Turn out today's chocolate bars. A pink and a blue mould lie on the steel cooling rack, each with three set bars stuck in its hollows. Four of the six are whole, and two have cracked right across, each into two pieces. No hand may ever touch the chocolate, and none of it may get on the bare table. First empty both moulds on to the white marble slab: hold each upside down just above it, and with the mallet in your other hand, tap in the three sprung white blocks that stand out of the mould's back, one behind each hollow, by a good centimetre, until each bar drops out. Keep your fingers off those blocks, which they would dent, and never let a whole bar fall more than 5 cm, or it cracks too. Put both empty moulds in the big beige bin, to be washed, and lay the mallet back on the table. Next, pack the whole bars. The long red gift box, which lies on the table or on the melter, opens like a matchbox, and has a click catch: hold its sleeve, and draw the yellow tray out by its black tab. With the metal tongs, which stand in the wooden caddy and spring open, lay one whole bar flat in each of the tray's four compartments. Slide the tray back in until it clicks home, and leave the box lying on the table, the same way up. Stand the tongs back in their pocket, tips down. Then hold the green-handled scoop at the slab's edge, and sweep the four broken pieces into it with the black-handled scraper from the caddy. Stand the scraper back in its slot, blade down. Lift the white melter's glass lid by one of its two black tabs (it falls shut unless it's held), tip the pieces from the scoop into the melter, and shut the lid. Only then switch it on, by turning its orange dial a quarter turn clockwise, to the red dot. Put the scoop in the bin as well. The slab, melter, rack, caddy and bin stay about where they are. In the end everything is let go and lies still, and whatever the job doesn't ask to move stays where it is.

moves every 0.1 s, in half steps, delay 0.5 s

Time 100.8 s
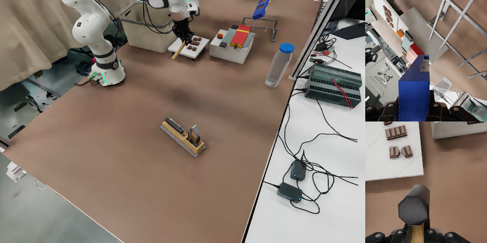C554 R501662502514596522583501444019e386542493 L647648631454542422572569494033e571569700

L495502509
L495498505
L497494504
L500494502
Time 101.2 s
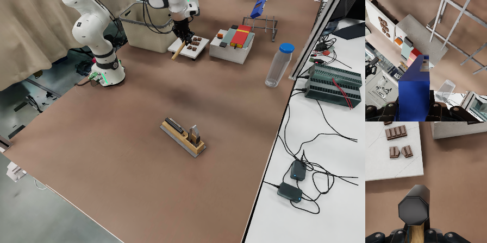C554 R501662502514596522583501444019e386542493 L643644630455548425579561491033e565563700

L500496500
hold
hold
hold
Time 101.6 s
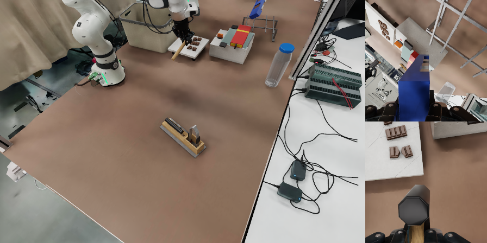C554 R501662502514596522583501444019e386542493 L643645631454549426579560491033e565563700

L489488494502508486490
L479474493505516470490
L470462485505520458490
L462454482505522452490
L457454479506522450490
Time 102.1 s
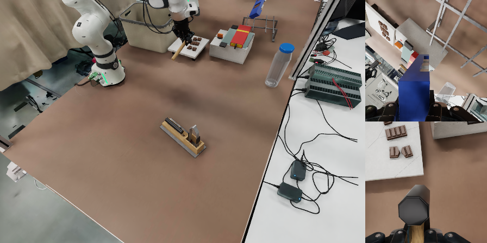C554 R501662502514596522583501444019e386542493 L643645632454549426580560491033e565562701

L455458479506522450490
L455464479506522450490
L457466477504524450490
L457470475504524450490
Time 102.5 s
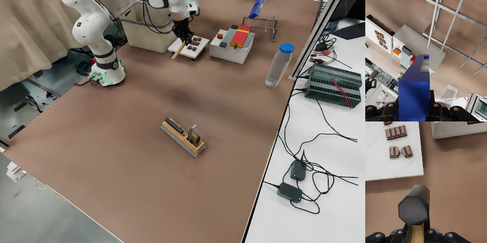C554 R501662502514596522583501444019e386542493 L641642631456557431586549485033e561560701

L458472473504524450490
L458474471495522453490
L458474469487522455490
L458476469476522460490
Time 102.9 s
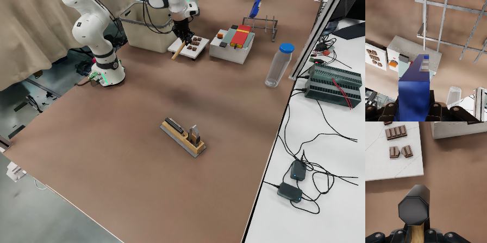C554 R501662502514596522583501444019e386542493 L635635627463569438593527476033e549552703

L458480469469522463490
L455480463463520464490
L454480456459520465490
L451482452459520465490
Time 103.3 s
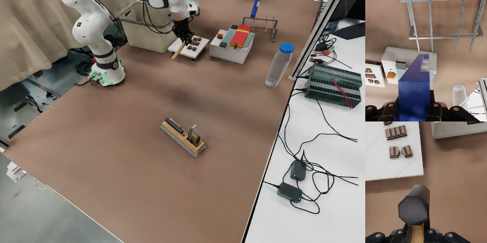C554 R501662502514596522583501444019e386542493 L629630621474577442593505464033e539547706

L449484450459520465490
L447486449459520465490
L445490449459520465490
L439494448459520467490
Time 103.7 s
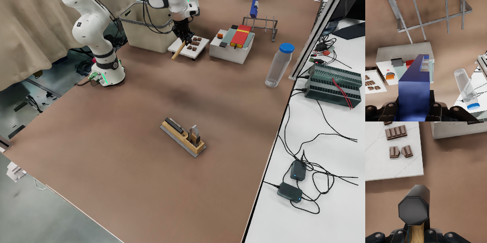C554 R501662502514596522583501444019e386542493 L622627617480574435586482453033e531545711

L435498449459520467490
L431504451459518467490
L429510450461516468490
L428514456464514470490
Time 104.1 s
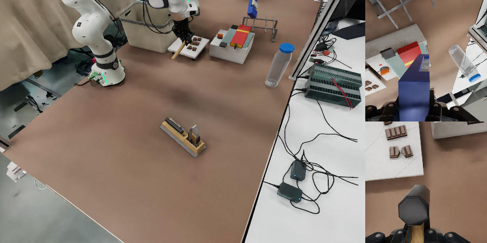C554 R501662502514596522583501444019e386542493 L614626610483563424575458448033e526543713

L428518458466514472490
L427520464468512475490
L424522466469512477490
L424520468469512479490
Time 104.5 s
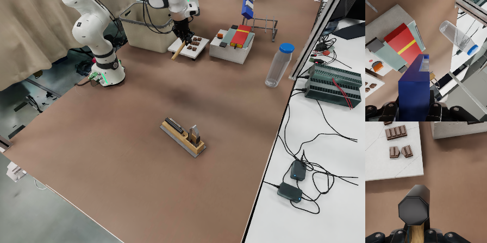C554 R501662502514596522583501444019e386542493 L603628603482550415560437450033e523543715

L424520468471512481490
L424520470470512483490
L428522470472510484490
L427528472474510486490
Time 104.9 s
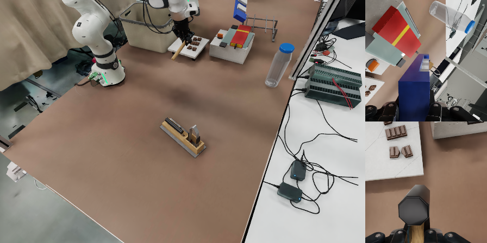C554 R501662502514596522583501444019e386542493 L590633597480540411545423455033e522543714

L427530472474510488490
L429530473476508488490
R497496520497500504490 L431532475475508490490
R494492540495500509490 L431534475477506490490
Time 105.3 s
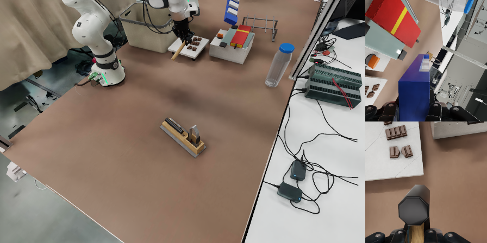C554 R501662502514596522583501444019e386542493 L577639595477532408533414461033e522543713

R493490558492500515490 L433534477477506492490
R492486578489500519490 L433536477479504493490
R492484588489500520490 L432538479479504493490
R493486594488502522490 L432538479479504493490
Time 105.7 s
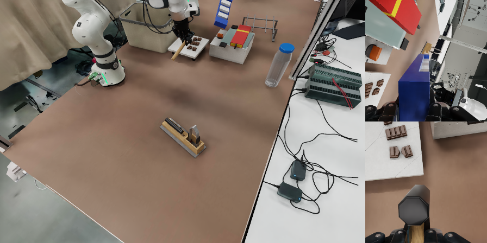C554 R501662502514596522583501444019e386542493 L565646593473526407524409467033e523543710

R495490596488502524490 L432538481479504493490
R497492597488502526490 L434540484481502493490
R499494597490502527490 L436542484481502495490
R503496600490502527490 L436542484483502495490
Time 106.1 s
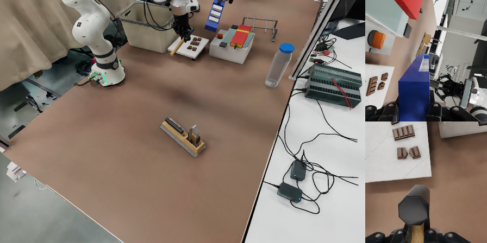C554 R499660509508598517583503445019e387542494 L552654592470521407517405473033e525544705

R504498602490502527490 L436544484483502495490
R504500602492502527490 L436546484483500495490
R506506602492502523490 L436548484483500495490
R508510604495502521490 L433550486485500496490
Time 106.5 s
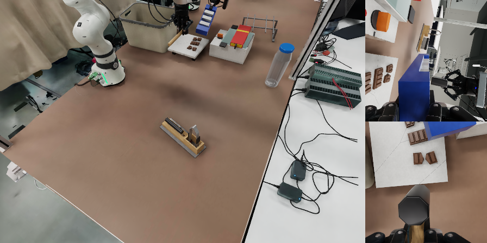C554 R496657522497600509583507445019e390543496 L540662592467517407511403478033e528546699

R508514603495502519490 L437552486485500496490
R510522603498502516490 L437554486485500496490
R514528603498502514490 L438556484485500496490
R515534599500502512490 L440558482485500494490
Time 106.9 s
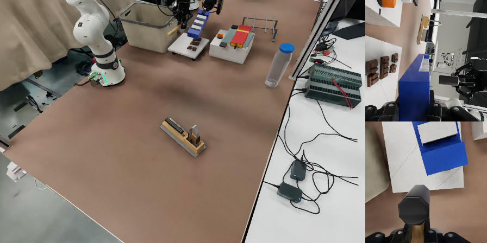C554 R494655535486599503582513444019e398544496 L528669592464514408506402483033e531549691

R515542599500502510490 L452558472485498496490
R516546594501500508490 L465554464486498496490
R515546585501500506490 L476548460488496498490
R514544577503502507490 L486542459490496498490
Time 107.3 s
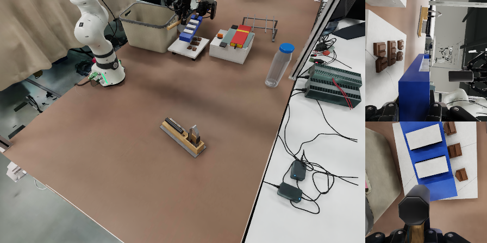C554 R494656548480598499580516443019e408546497 L516677593461511408502401488033e535555682

R511534558503502505490 L495528465492496501490
R513534547 L502516472492496501490
R512534540 L506506477494494501490
R510534538 L507500481494494501490
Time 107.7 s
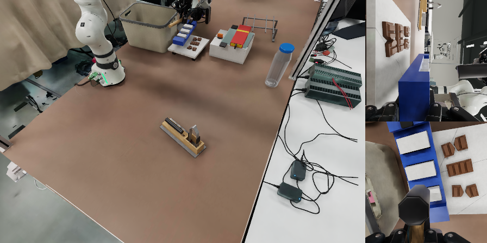C554 R496660560478597498580517443019e418549499 L507685593459508409499400492033e538562672

R510536538 L507498483494494501490
R510534538 L507496483494496501490
R511534536 L506500487494496501490
R511534536 L505502491
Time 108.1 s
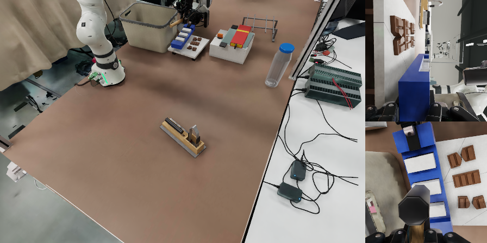C554 R497663566476597498580518442019e424552500 L505690591459507409498400493033e539567667

R511534536 L505504497
R509530532 L504504501
R508526530 L504502501
R506522525
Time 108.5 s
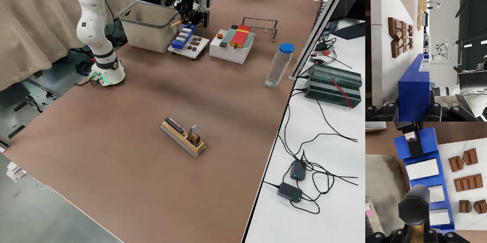C554 R497666568476597498580519442019e427554501 L505689589460506408498400495033e539568666

R506520523
R504518523 L500496502
R504518523 L498496502
R503518519 L500496502
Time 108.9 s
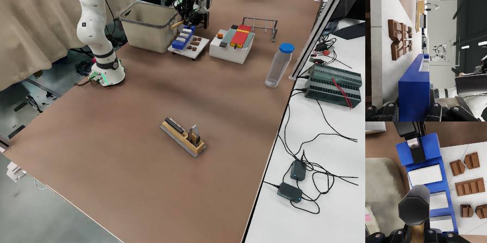C554 R498668569475597498580519442019e428555501 L506690588461504408499400496033e540569665

R502512512 L500496502
R503506505 L500496502
L500496502
R502498498 L500496502
